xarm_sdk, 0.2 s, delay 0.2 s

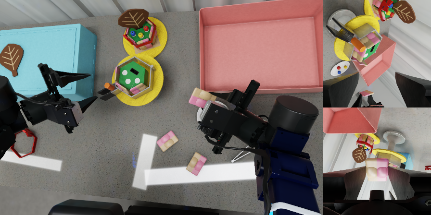R 405 -208 188, 54 68 -50, -84 45 -30, 39. L 435 75 234, 50 -65 -57, 74 -1 67, 59. Camera 322 -210 726, 13 21 -97, 3 -98 -21
right.set_servo_cartesian([405.1, -208.1, 188.4, -149.5, 54.3, -92.5])
right.set_gripper_position(391)
left.set_servo_cartesian([434.6, 74.7, 234.3, 130.4, 28.7, 59.8])
left.set_gripper_position(603)

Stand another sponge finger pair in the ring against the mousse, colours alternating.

right.set_servo_cartesian([425.1, -104.2, 231.7, -117.7, 47.6, -38.5])
right.set_gripper_position(0)
left.set_servo_cartesian([410.6, -8.9, 257.6, 112.4, 45.8, 30.8])
left.set_gripper_position(609)
